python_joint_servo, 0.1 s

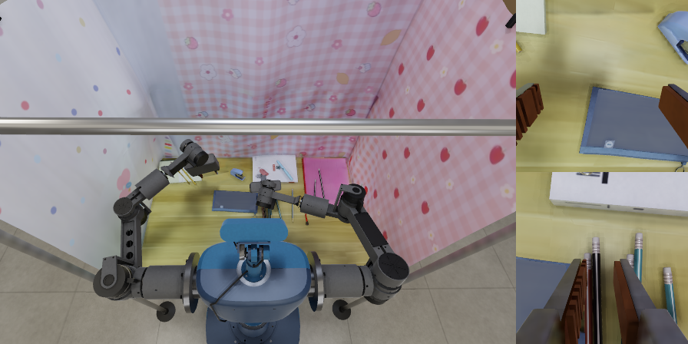R joints -7 102 -58 -128 -75 -110, 502 -49 61, 47 4 -88, 9 -100 0, 15. L joints -13 78 -56 -92 81 -56, 539 214 129, 21 -13 -97, 18 -97 17, 68. Camera -172 3 1196, 56 -2 -83, -1 -100 2
right.servo_j([-0.119, 1.780, -1.016, -2.234, -1.308, -1.922])
right.gripper.move(0.015)
left.servo_j([-0.230, 1.366, -0.976, -1.610, 1.418, -0.972])
left.gripper.move(0.068)

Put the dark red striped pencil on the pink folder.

right.servo_j([-0.127, 1.785, -1.008, -2.240, -1.301, -1.930])
right.gripper.move(0.014)
